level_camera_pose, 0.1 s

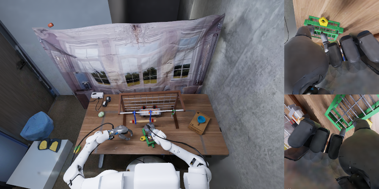R 30 1202 523, 25 96 9, 36 0 -93, 28, tips -50 -149 230, -48 -185 232, -17 -147 130, 6 -146 128, 25 -145 122. L -135 1204 486, 39 90 -20, 42 1 91, 22, tips -77 149 217, -77 179 218, -37 148 124, -17 150 124, 3 154 118. Camera 1346, -2 77 63, 100 3 0
R507801381525596509536500407028t500500500i500500500m500500500r500500500l500500500 L466801371539590480542501591022t500500500i500500500m500500500r500500500l500500500

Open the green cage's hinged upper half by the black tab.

R506801381525596509536500407027 L464800372538590479546501589028t499499500i499501500
